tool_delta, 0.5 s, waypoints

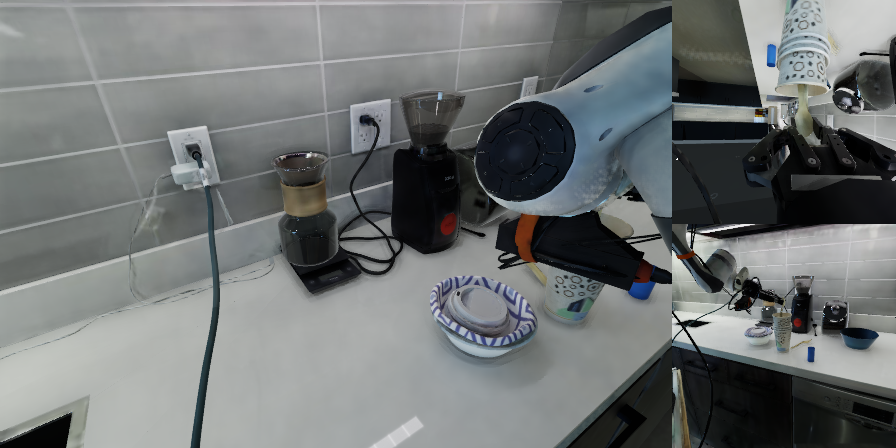R 366 196 432, 71 36 60, -66 5 75, 34. Camera 429, -3 47 88, 100 6 0

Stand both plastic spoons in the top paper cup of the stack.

R518500505500500500466
